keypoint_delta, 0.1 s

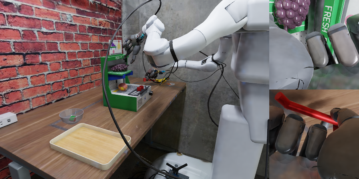R 114 358 1529, -53 84 -6, 11 0 -99, 7, tips -13 -148 241, -14 -163 243, -3 -137 150, 18 -140 143, 34 -152 127. L -50 111 1072, -52 84 -15, -58 -22 79, 75, tips -55 124 240, -56 211 239, -19 146 142, 0 150 131, 19 159 122. Camera 418, 0 28 96, 100 0 0

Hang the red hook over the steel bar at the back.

R501501501503502493501502507i500501500r500500500l500500500 L500500500497498503502501496i500500500r500500500
